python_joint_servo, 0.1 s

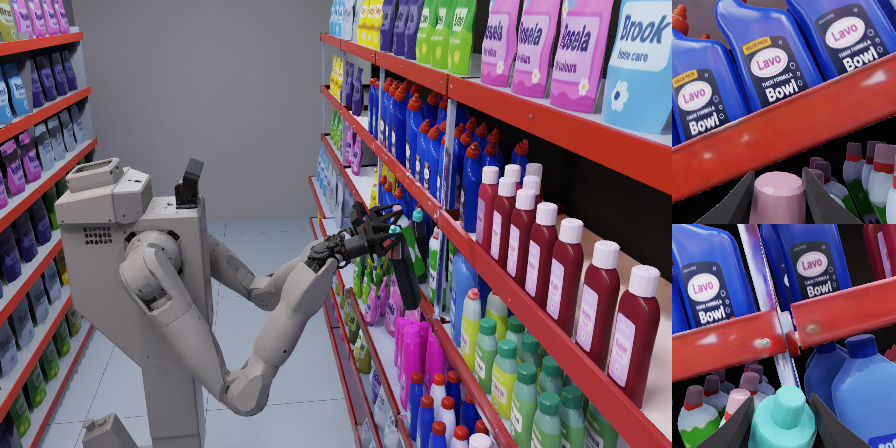R joints -32 -14 2 118 -33 -32 -27, 670 -279 251, 92 -13 36, -3 -96 -26, 34. L joints 46 -3 -38 -93 -18 27 -27, 708 -115 259, 82 -7 56, 18 -91 -38, 28. Torso joints -310. Base. Camera 311 -1714 811, 12 93 -34, 99 -13 0
right.servo_j([-0.550, -0.247, 0.043, 2.065, -0.577, -0.551, -0.468])
right.gripper.move(0.034)
left.servo_j([0.799, -0.059, -0.663, -1.623, -0.316, 0.467, -0.469])
left.gripper.move(0.028)
torso.move(-0.310)
base.move(0.000, 0.000, 0.000)

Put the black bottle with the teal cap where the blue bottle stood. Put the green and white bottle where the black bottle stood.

right.servo_j([-0.548, -0.254, 0.032, 2.064, -0.584, -0.552, -0.462])
right.gripper.move(0.000)
left.servo_j([0.827, -0.055, -0.662, -1.541, -0.287, 0.403, -0.508])
left.gripper.move(0.000)
